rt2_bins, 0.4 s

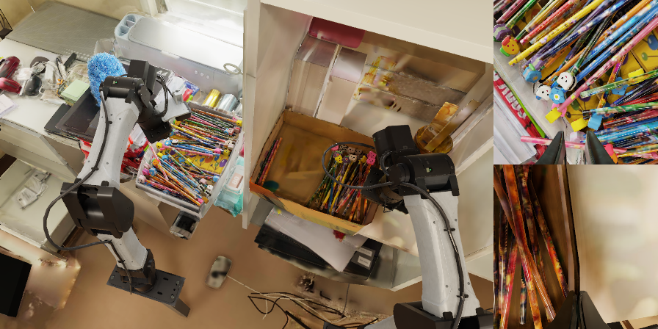R 299 -230 293, 32 -14 -94, -24 -97 6, 4. L 353 356 241, 29 -6 -95, -65 -74 -16, 15. Camera -97 -2 962, 50 13 -86, 28 -96 2

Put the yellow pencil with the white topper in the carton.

0 128 124 128 126 128 127 255 138 126 121 134 129 95 216
